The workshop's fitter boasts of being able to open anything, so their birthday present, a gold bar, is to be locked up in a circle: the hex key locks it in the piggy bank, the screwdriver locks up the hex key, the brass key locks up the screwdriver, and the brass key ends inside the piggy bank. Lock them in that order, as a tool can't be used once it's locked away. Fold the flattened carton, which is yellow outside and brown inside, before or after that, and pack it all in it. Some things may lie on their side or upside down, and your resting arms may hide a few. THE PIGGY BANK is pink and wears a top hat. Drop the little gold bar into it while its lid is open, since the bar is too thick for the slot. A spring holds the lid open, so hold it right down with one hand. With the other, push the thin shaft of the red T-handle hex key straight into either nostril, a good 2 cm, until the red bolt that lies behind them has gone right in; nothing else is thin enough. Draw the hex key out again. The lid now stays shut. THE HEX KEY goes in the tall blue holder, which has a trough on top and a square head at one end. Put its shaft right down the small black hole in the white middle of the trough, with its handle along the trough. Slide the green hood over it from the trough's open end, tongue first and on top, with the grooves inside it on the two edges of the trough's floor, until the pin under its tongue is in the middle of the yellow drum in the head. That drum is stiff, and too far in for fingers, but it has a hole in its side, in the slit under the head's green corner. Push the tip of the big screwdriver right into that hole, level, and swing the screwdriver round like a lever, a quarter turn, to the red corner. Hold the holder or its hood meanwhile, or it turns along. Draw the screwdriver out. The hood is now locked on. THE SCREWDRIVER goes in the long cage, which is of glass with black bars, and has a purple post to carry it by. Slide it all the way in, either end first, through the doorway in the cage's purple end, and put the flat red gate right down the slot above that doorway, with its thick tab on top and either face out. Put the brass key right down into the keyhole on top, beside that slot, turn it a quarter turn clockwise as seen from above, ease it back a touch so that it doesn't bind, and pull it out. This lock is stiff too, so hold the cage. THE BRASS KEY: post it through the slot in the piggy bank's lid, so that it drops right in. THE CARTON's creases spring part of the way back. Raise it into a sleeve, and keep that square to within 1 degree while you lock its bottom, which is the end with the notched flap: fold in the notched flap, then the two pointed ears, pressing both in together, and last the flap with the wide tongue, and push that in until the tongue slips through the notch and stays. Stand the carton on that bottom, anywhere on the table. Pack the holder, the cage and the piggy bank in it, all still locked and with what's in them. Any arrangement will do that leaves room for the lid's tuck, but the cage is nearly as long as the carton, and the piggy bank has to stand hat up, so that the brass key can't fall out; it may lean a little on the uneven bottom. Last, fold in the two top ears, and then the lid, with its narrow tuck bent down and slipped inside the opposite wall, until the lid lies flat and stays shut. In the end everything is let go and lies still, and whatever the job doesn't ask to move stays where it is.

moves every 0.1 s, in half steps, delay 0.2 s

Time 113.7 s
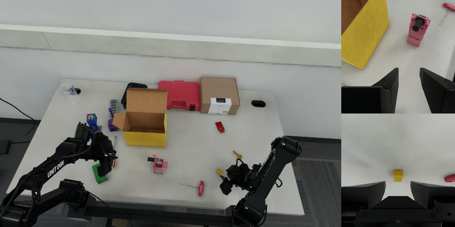C557 R577779338454569555423500436043 L443729340559578521536498407024

R491516511
R493512509
R494510506
R494508506
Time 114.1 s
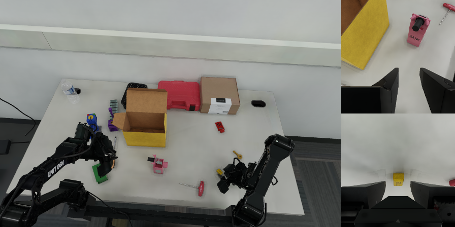C557 R575782340454569555423500436043 L443729340559578521536498407024

R494508506
R494508506502502500500
R496506504
R498504502
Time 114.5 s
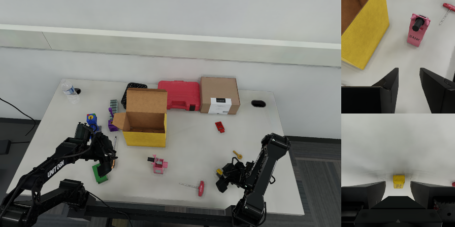C557 R574783341454569555423500436043 L443729340559578521536498407024

R498504502
R498502502498500500460
R498502502500500500460
R500500502500500500471
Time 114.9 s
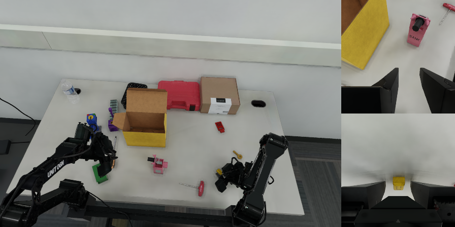C557 R574784341454569556423501436031 L443729340559578521536498407024

R502500502500500500483
R500500500500500500483
R500500500500500500483
hold
